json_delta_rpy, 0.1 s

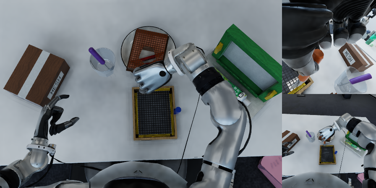R 313 -11 134, 21 19 -96, 66 -75 0, 16, tips 8 -78 134, 6 -107 134, 13 -74 87, 27 -78 83, 40 -81 75. L 224 196 125, 45 -85 -26, 89 44 11, 57, tips -9 61 136, -10 133 133, 5 79 82, 19 82 79, 34 82 75. Camera 61 -6 947, 25 1 -97, 4 -100 0

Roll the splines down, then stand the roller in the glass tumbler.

{"right": {"grip": 0.00}, "left": {"grip": 0.70}}
